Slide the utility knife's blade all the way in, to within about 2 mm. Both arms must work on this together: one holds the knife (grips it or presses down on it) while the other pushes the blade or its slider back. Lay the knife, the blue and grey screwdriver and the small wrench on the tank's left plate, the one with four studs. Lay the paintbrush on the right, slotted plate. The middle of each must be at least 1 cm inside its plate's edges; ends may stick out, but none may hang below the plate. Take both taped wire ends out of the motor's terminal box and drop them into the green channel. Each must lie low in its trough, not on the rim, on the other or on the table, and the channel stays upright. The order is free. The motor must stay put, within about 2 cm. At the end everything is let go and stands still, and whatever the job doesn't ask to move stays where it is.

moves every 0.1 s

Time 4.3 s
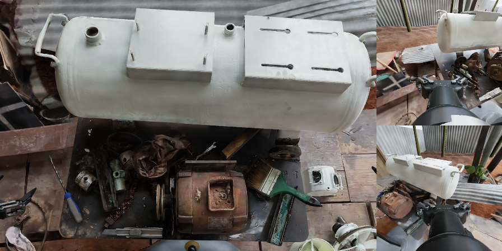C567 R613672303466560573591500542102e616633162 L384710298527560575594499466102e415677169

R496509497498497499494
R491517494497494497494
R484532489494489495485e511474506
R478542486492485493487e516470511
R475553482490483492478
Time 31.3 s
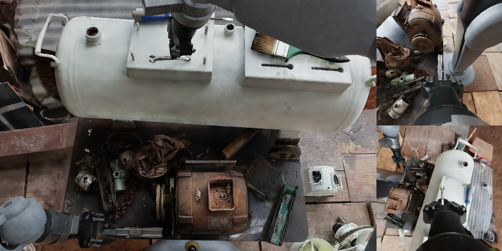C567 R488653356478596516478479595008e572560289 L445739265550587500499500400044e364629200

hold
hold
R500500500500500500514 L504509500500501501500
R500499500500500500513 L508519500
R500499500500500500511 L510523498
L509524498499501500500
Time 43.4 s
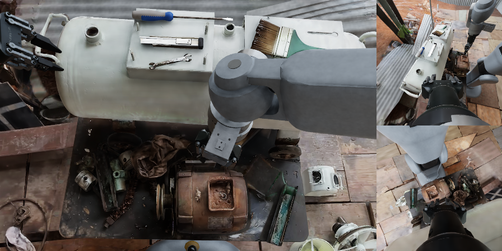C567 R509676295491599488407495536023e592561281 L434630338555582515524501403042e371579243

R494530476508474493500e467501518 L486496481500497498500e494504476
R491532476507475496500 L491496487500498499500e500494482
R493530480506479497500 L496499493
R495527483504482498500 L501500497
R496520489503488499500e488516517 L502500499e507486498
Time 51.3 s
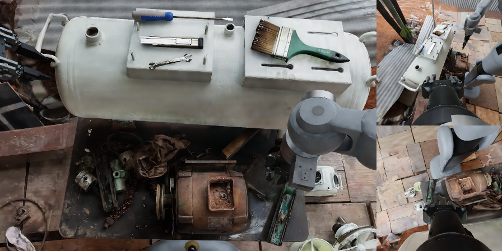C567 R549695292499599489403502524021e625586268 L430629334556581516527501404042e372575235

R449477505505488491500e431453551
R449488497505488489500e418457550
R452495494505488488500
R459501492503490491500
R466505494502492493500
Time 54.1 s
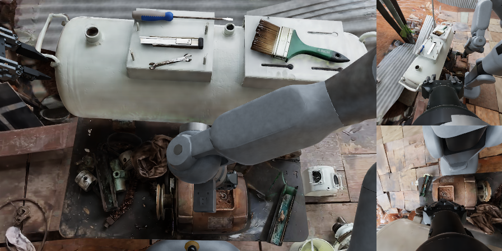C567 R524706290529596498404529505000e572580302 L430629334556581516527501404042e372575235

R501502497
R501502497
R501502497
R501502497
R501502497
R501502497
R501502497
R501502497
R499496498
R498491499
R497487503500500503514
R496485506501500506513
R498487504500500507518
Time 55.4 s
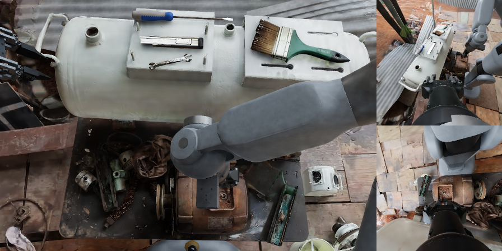C567 R522701291524597498403524505012e576578300 L430629334556581516527501404042e372575235

R499490502500500506511
R500495501500500503506
hold
hold
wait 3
R500505500
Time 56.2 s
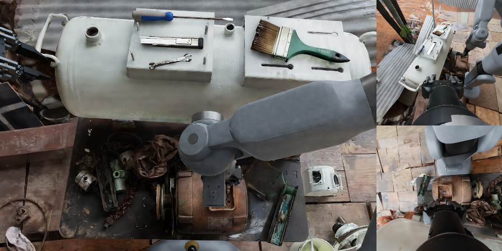C567 R522700291520598498402520505019e581577299 L430629334556581516527501404042e372575235

R502511500
R504514498
R504514498
R504514499500501499500
R504513499
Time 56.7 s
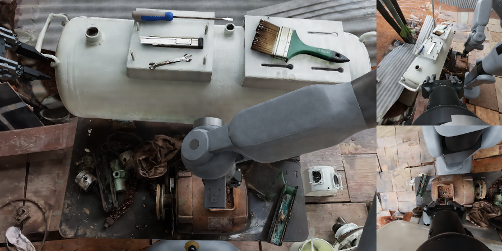C567 R523706291520598499402520505019e580580301 L430629334556581516527501404042e372575235

R502508499
R501504499e501507503
R502504499e501506503
R502504499
R501503499
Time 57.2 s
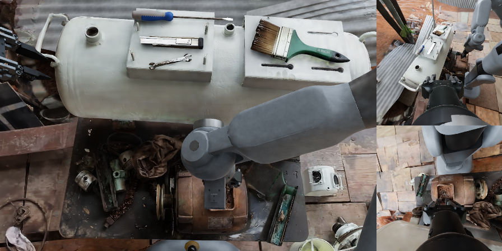C567 R523707291520598499402520505020e580581301 L430629334556581516527501404042e372575235

R501503499
R502504499
R502504499
R501499499
R500495499
R501495498
R502497498
R503501497
R503504498
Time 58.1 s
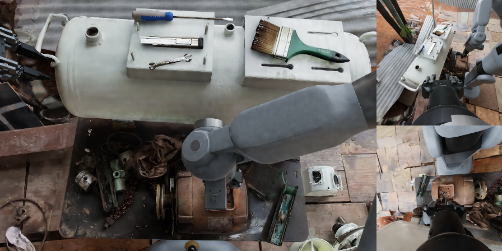C567 R524706291520598499402520505020e581581301 L430629334556581516527501404042e372575235

R503506499
R502506499
R501504499
R501502499
hold
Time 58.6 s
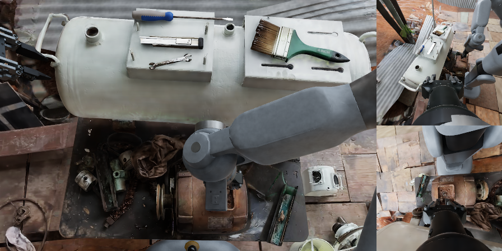C567 R524707290520598498402520505020e581582301 L430629334556581516527501404042e372575235

hold
R501501500500500499480
R501501500500500499480
R501500500500500500489
R501500500500500500490
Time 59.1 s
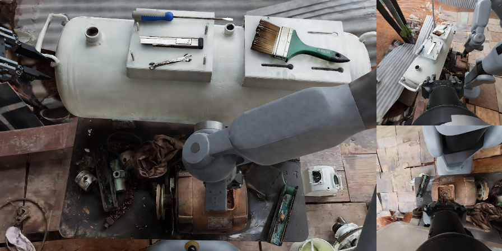C567 R524707290521598499402521505011e581581301 L430629334556581516527501404042e372575235

R501500500500500500490
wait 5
R498492500
R496483500
R505472502499504503490
R515466504498509505490
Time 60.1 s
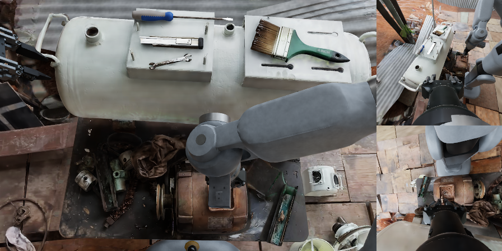C567 R526699290518598496402518509011e589579295 L430629334556581516527501404042e372575235

R535475506497515509490
R550487507496519512490
R559500505495519512490e589518435
R558507505496517510490e574525433
R555520505497512506490
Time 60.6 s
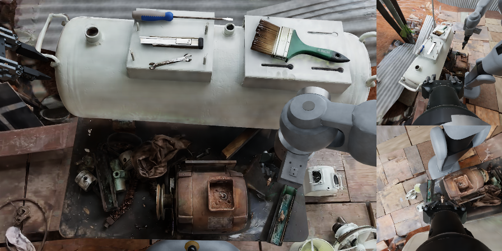C567 R552697293498599489406502535011e626586267 L430629334556581516527501404042e372575235

R550530505498507504490
R546537504498504502490
R544540504498502501490
R537546500
R531552497
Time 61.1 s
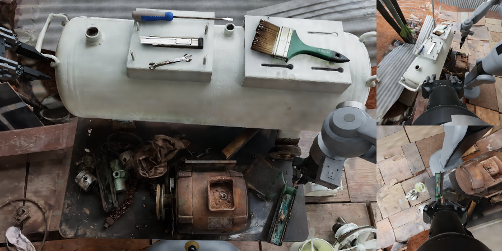C567 R574717295494599488408499538011e638600254 L430629334556581516527501404042e372575235

R519554490497502500490
R509553487496502500490
R504545488497500500490
R504538490497500500490
R503527494
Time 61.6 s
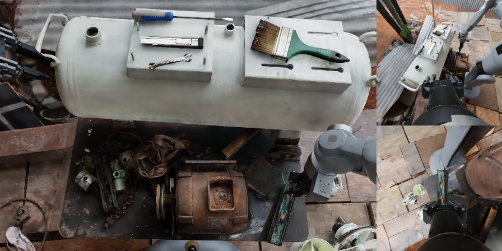C567 R577740291493598484408499539011e636606261 L430629334556581516527501404042e372575235

R503519498
R501509500
R501503500
hold
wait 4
R500504501
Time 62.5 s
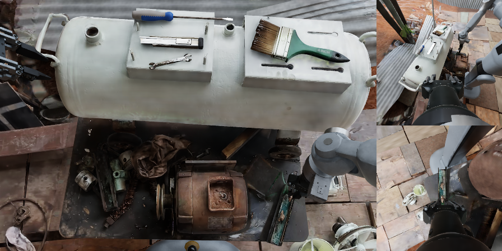C567 R577744290493598484408500539011e635608264 L430629334556581516527501404042e372575235

R500508501
R501506500500500500514
R501503500500500500508
R500501500500500500505
hold
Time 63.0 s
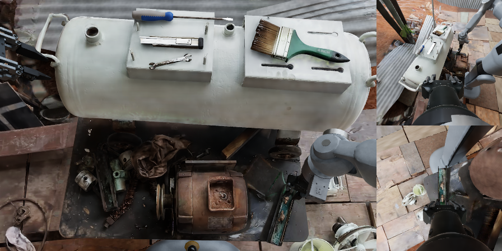C567 R577746290493598484408500539019e635608264 L430629334556581516527501404042e372575235

R500490500
R500481500
R502468503
R506459505
R512454512501500500513
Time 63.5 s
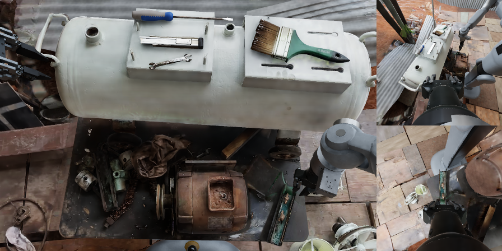C567 R580731292494598483408501539020e638605256 L430629334556581516527501404042e372575235

R516453516501500500513
R515460516501501501516
R513467515501501501509
R510476511501501500508
R507483508
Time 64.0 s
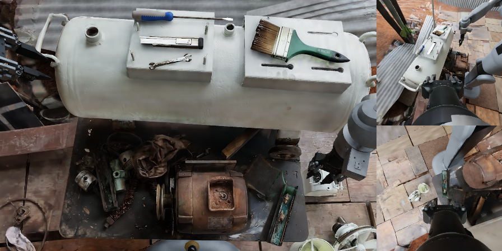C567 R587715297493598484408500540038e641603245 L430629334556581516527501404042e372575235

R503492503
R501497502
hold
hold
hold
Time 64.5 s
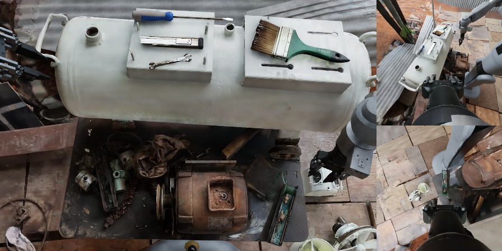C567 R587713298493598484408500540040e641603244 L430629334556581516527501404042e372575235

hold
hold
hold
hold
hold
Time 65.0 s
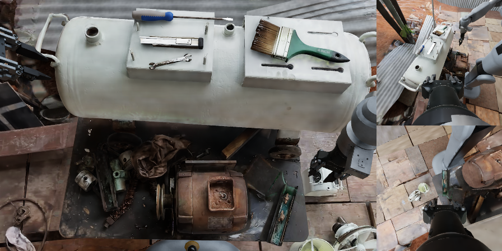C567 R587713298493598484408500540040e641603244 L430629334556581516527501404042e372575235

hold
hold
hold
hold
hold
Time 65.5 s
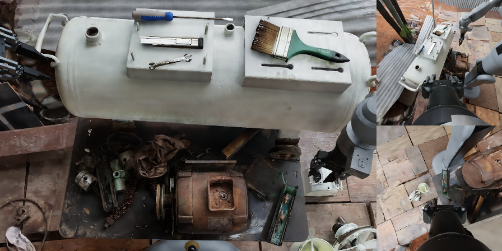C567 R587713298493598484408500540040e641603244 L430629334556581516527501404042e372575235

done
